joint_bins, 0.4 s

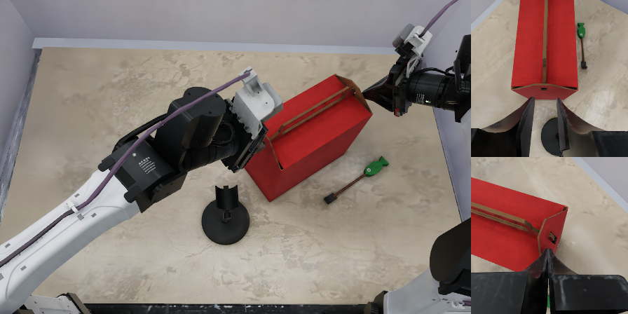R joints -16 102 97 -49 -58 -47, 444 -281 244, 52 74 -44, 81 -58 -3, 0. L joints -46 90 86 -23 8 4, 312 -43 280, 51 -73 -45, -82 -57 0, 26. Camera 13 10 862, 41 -3 -91, 0 -100 3

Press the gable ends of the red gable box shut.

127 130 131 125 126 126 0 128 128 127 129 129 128 78
